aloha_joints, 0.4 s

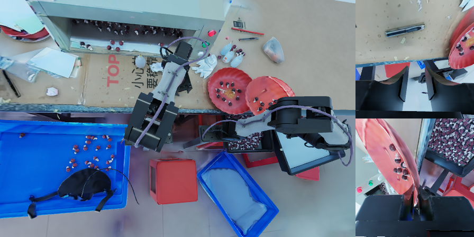R joints -105 94 67 -72 -37 -25, 32 -402 127, 61 -3 -79, -78 -14 -60, 6. L joints -24 74 45 -45 13 -38, 183 22 86, 15 -32 -94, 18 -92 34, 37. Camera -116 205 827, 23 -20 -95, -6 -98 19
[-0.423, 1.288, 0.784, -0.788, 0.234, -0.662, 0.43, -1.827, 1.644, 1.172, -1.264, -0.643, -0.439, 0.07]

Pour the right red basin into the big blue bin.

[-0.797, 1.241, 0.564, -0.207, 0.233, -1.256, 0.42, -2.053, 1.894, 1.305, -1.063, -0.736, -0.124, 0.00]
